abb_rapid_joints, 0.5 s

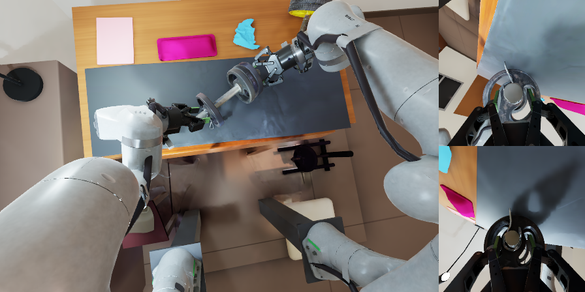R joints 3 53 0 -75 51 112 26, 703 -96 74, -10 72 -69, -78 -48 -39, 62. L joints -2 27 -1 -122 -78 129 -72, 572 130 74, 14 -77 -63, 76 49 -43, 63. Camera 396 136 737, 7 -8 -99, -14 -99 7
T_ROB_R: MoveAbsJ [2.9,52.6,0.3,-75.5,51.4,111.6,25.9], vmax, fine, tool0;
T_ROB_R: g_MoveTo 61.7;
T_ROB_L: MoveAbsJ [-1.8,27.5,-0.7,-121.5,-77.6,128.8,-71.9], vmax, fine, tool0;
T_ROB_L: g_MoveTo 62.8;

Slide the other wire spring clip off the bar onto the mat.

T_ROB_R: MoveAbsJ [3.1,52.4,0.3,-75.9,51.7,111.8,25.7], vmax, fine, tool0;
T_ROB_R: g_MoveTo 0.2;
T_ROB_L: MoveAbsJ [-1.8,27.5,-0.6,-121.2,-75.1,127.7,-74.6], vmax, fine, tool0;
T_ROB_L: g_MoveTo 62.2;
